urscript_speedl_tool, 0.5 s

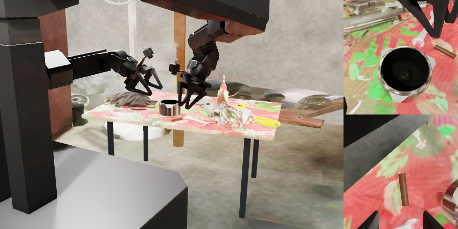R 45 306 1158, -40 89 -22, -48 0 88, 40. L -58 280 1256, 77 58 -26, -32 1 -95, 99. Camera 361, 0 28 96, 100 -1 0

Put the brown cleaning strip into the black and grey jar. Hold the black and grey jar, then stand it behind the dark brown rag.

speedl(in_tool([0.008, -0.001, 0.016, 0.00, 0.01, 0.00]), a=5) # right
rq_move(173) # right
speedl(in_tool([0.001, 0.003, 0.016, 0.00, 0.00, 0.00]), a=5) # left
rq_move(3) # left
